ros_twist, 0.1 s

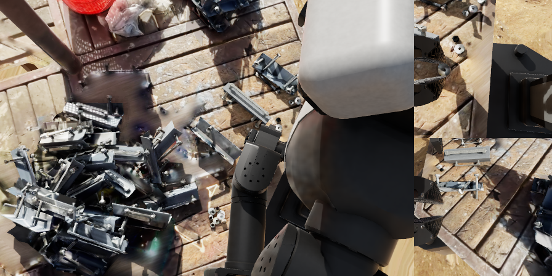R 157 -361 118, 4 50 -87, -18 -85 -50, 18. L 100 -31 35, -6 -25 -97, -6 97 -25, 20. Camera 171 210 1165, 7 -15 -99, -90 -45 0

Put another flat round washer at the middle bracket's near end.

right_twist: {linear: {x: 0.000, y: 0.000, z: 0.000}, angular: {x: 0.00, y: 0.00, z: 0.00}}
right_gripper: {position: 0.018}
left_twist: {linear: {x: -0.007, y: -0.035, z: -0.026}, angular: {x: -0.04, y: 0.00, z: -0.07}}
left_gripper: {position: 0.000}
